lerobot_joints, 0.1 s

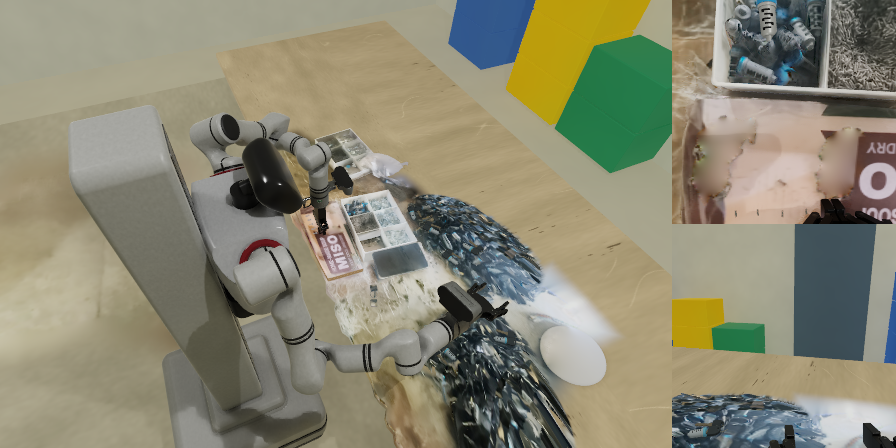R joints 8 113 -59 -87 -108 -48 124, 522 -332 175, 93 25 -25, 26 -97 1, 63. L joints -42 -94 123 111 123 103 -249, 239 160 26, 0 0 -100, -3 -100 0, 2. Camera -59 -686 1105, 25 60 -76, 92 -39 0
{"right_j1.pos": 8.4, "right_j2.pos": 113.0, "right_j3.pos": -59.2, "right_j4.pos": -87.4, "right_j5.pos": -108.4, "right_j6.pos": -48.1, "right_j7.pos": 124.3, "right_grip.pos": 100, "left_j1.pos": -41.7, "left_j2.pos": -93.6, "left_j3.pos": 122.9, "left_j4.pos": 110.8, "left_j5.pos": 122.8, "left_j6.pos": 102.8, "left_j7.pos": -249.1, "left_grip.pos": 2}

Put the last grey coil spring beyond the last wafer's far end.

{"right_j1.pos": 8.4, "right_j2.pos": 113.0, "right_j3.pos": -59.2, "right_j4.pos": -87.4, "right_j5.pos": -108.4, "right_j6.pos": -48.1, "right_j7.pos": 124.3, "right_grip.pos": 100, "left_j1.pos": -41.8, "left_j2.pos": -93.7, "left_j3.pos": 122.9, "left_j4.pos": 110.9, "left_j5.pos": 122.7, "left_j6.pos": 103.0, "left_j7.pos": -249.2, "left_grip.pos": 23}
